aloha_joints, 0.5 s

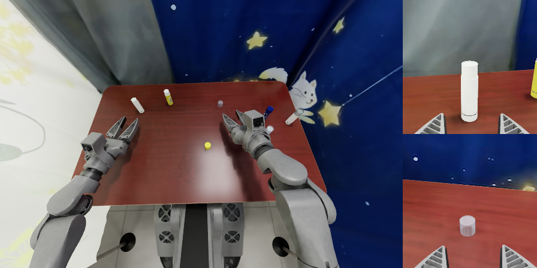R joints -84 -5 -3 -117 -1 -40 12, 460 -155 60, 85 23 -47, 25 -97 -1, 50. L joints 91 7 -11 -100 -6 5 -19, 442 284 54, 95 -16 -26, -17 -99 0, 50. Base. Camera 128 -35 563, 43 2 -90, -1 -100 -2
[1.588, 0.130, -0.195, -1.751, -0.109, 0.086, -0.335, 0.42, -1.465, -0.094, -0.049, -2.036, -0.014, -0.699, 0.212, 0.42, 0.000, 0.000, 0.000]

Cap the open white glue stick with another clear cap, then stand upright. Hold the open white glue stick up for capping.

[1.588, 0.130, -0.195, -1.751, -0.109, 0.086, -0.335, 0.43, -1.404, -0.085, -0.067, -1.966, -0.014, -0.686, 0.209, 0.43, 0.000, 0.000, 0.000]
